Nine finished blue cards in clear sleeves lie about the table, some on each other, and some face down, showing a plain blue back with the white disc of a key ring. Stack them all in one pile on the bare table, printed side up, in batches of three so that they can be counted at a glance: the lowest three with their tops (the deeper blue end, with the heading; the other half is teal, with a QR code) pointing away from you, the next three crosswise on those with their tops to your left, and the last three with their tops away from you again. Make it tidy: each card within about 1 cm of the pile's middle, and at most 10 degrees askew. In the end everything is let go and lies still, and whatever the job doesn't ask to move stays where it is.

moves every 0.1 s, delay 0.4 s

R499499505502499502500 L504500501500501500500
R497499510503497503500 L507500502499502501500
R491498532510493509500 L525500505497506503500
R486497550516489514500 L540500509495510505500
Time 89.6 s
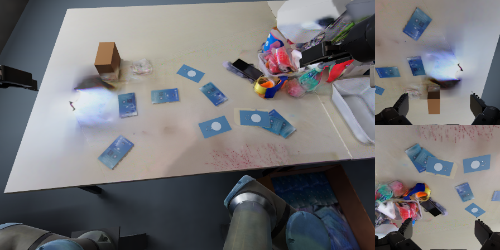C562 R580586342497586550401505486088 L403591321497588547400501492088

R484497563518488516500 L558503513494515507500
R484498563516489513500 L563507514493516508500
R488501545510494508500 L568522515492518507500
R492501528505497504500 L568534515492518507500
R497500510 L568549515492518506500
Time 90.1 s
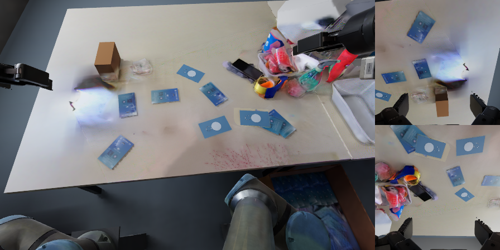C562 R576585354481577561403494476088 L413591324497590544400496501088

R498500505 L568556514493518506500
L568561514492518506500
L568560514492519506500
L568559514492519505500
L568560514493519504500
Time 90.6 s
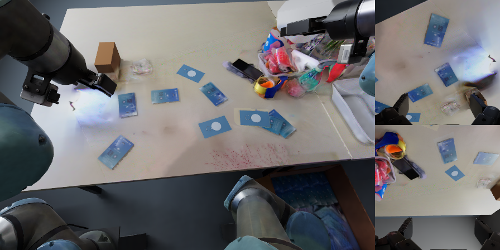C562 R572585370468567567406488468088 L444605331498594533405488530088

L568560514493519504500
L568560514492519504500
L569559515492519503500
L569560515492519502500
L569560514493520502500
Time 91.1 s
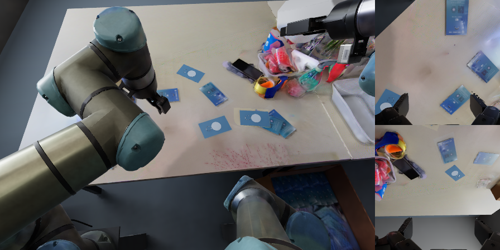C562 R572585370468567567406488468088 L475632339499598521420486558088

L568559514493520502500
L568560514493519501500
L568560514493518500500
L562559512494515500500
L556557511496511500500
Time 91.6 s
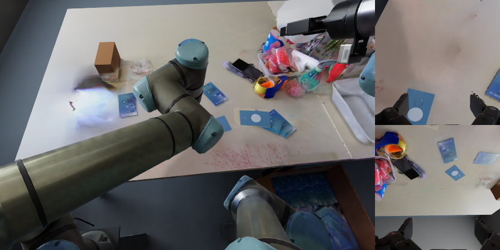C562 R572585370468567567406488468088 L506660346499600509442492581088

L535546507498506500500
L519535503
L506517501
L505508500
L503500500
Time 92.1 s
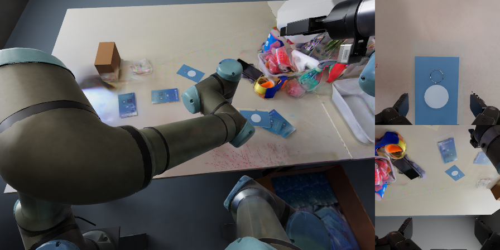C562 R572585370468567567406488468088 L534687353500600501463500593088

hold
hold
hold
L501503500
L500506499
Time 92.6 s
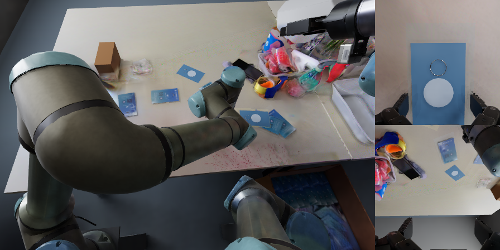C562 R572585370468567567406488468088 L537693354500600500464500593088

L500508499
L499508499
L501505500
L502503500
L503501500
L502501500
L501500500499500501491
L500500500499500501491
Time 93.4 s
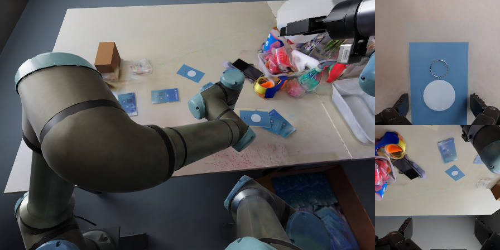C562 R572585370468567567406488468088 L538696354500600500464500593088

L500500500500500500491
hold
hold
hold
hold
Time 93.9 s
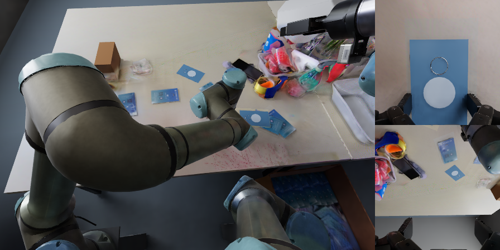C562 R572585370468567567406488468088 L538695354500600500464500593080

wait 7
L499497500
L499494500
L500493500
L502493501
L501495501
L501497501
L501497501
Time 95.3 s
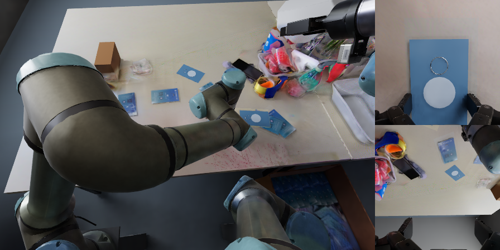C562 R572585370468567567406488468088 L538695354500600500464500593079

L501498501
L501498500
hold
hold
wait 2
L500496500
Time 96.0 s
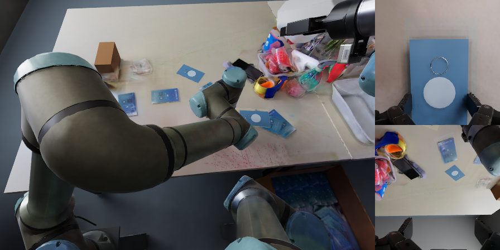C562 R572585370468567567406488468088 L538694354500600500464500593079

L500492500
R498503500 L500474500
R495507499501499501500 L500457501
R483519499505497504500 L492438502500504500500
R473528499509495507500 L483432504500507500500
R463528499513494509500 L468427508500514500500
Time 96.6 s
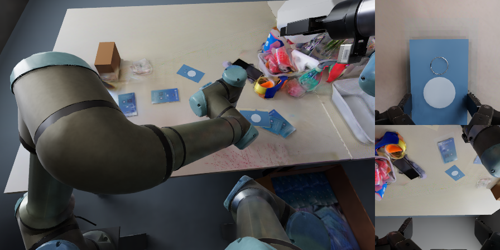C562 R571585370468567567406488468088 L538691354500600500464500593079

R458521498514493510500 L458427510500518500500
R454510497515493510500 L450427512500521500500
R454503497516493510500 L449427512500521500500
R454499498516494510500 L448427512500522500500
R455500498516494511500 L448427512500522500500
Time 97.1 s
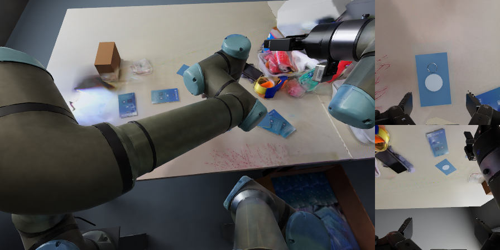C562 R561594370458555572410484460088 L531663355500600500476500597079

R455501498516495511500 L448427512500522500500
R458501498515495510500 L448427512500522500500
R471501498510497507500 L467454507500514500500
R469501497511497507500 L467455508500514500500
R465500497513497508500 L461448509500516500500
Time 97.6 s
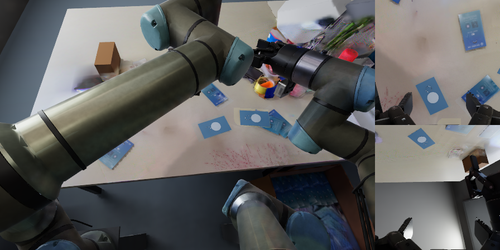C562 R540595368444527578417482447088 L507629360500600500511500599079

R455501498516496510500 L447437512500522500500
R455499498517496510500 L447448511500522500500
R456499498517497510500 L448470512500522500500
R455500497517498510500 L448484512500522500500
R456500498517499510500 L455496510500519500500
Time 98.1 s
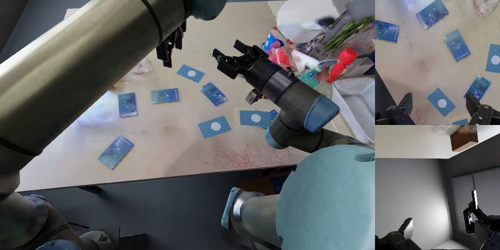C562 R523594367437502578423484438088 L488602364500600500538500592079

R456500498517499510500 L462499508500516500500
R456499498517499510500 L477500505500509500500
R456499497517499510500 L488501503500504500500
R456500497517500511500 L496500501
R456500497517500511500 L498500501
